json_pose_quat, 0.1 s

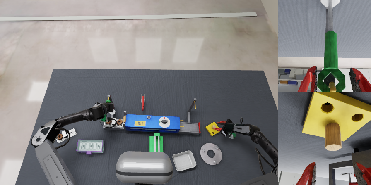R 446 -490 78, 37 44 -82, -77 64 -1, 42. L 552 219 211, 57 -3 -82, 6 100 1, 33. Camera 62 -3 1261, 48 2 -88, -1 -100 -2
{"right": {"position": [0.446, -0.490, 0.078], "rotation": [0.274, -0.406, 0.862, 0.126], "gripper": 0.042}, "left": {"position": [0.552, 0.219, 0.211], "rotation": [0.302, 0.031, 0.953, -0.007], "gripper": 0.033}}

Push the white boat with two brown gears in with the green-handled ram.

{"left": {"position": [0.554, 0.217, 0.199], "rotation": [0.295, 0.031, 0.955, -0.009], "gripper": 0.032}}
